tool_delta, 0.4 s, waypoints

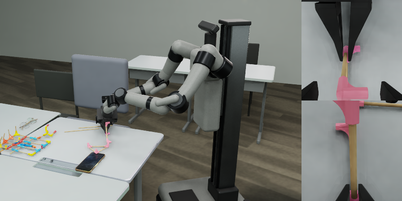R -243 808 1725, 16 50 -85, -98 0 -18, 7. L -229 739 1681, -10 82 56, 98 0 18, 52. Base. Camera 832, 0 34 94, 100 0 0

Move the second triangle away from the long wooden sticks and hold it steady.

R500500500501500499493 L501501506499500500499 B500500501
